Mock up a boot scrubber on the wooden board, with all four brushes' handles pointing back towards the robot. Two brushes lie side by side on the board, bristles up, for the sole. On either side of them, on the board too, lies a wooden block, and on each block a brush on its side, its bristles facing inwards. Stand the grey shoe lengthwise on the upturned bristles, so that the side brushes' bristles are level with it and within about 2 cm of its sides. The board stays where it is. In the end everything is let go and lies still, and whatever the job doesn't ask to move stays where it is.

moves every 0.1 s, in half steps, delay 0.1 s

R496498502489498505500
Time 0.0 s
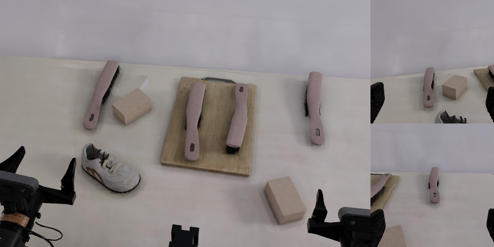C550 R578669349517516597598494484100 L429662369516504599598513484100

R493496507477496509500
R488476519465496514500
R484456534462494516500
R480446553460496519493
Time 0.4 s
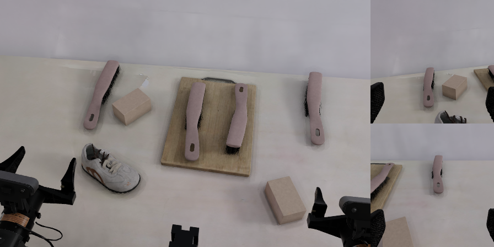C550 R576667351514533593599497486100 L429662369516504599598513484100

R477446565462496518493
R473454582462498516493
R472460592463500514500
R469472604465502512494
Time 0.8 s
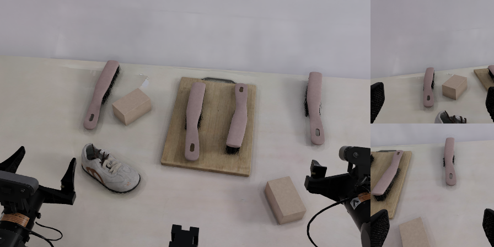C550 R571658364506554584599505489090 L429662369516504599598513484100

R466482610467502508495
R459500617468502506494
R453512622468504506500
R448528625470506503494
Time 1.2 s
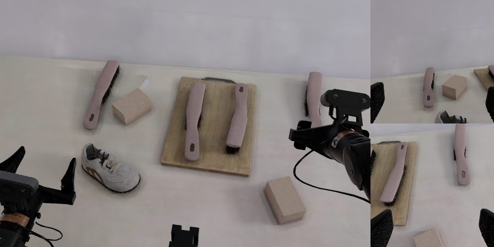C550 R566656381505568573599507487083 L429662369516504599598513484100

R443542623470506501500
R439556618474506499494
R436566612476506499500
R433580602478506498495
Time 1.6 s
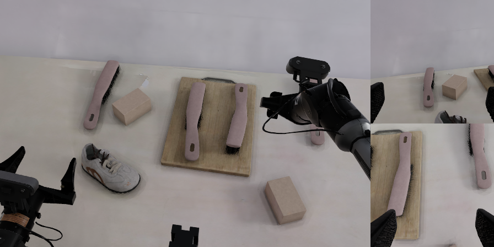C550 R555666404506581558598506483075 L429662369516504599598513484100

R432586594477506496500
R433596584479508494494
R432602576481508494495
R442594559485506494500
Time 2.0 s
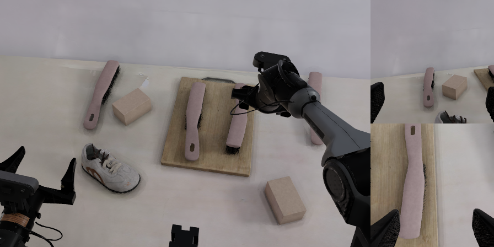C550 R543682419509588547598501479068 L429662369516504599598513484100

R453582544489506493500
R469558528491504495500
R478538521496504496500
R489518511
